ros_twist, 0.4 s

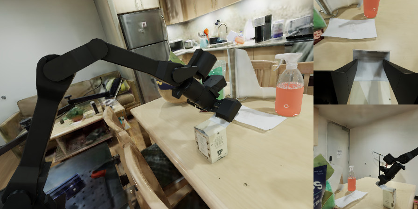R 575 -47 138, 65 -5 -75, -7 -100 0, 50. Camera 211 -376 408, 36 85 -38, 85 -46 -23

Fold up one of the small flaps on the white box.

twist: {linear: {x: -0.035, y: -0.003, z: 0.005}, angular: {x: -0.23, y: 0.11, z: -0.02}}
gripper: {position: 0.050}
